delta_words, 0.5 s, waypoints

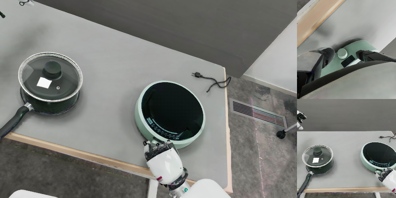R 245 739 293, -10 68 73, -66 -59 46, 40, tips 5 39 158, 5 105 163, -11 70 90, -29 70 82, -48 72 76. Camera 801, 25 80 54, 96 -30 0

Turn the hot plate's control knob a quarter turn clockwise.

R left 9 up 20 near 18 tipnear 1 tipright 3 open 16t501496500i501504501
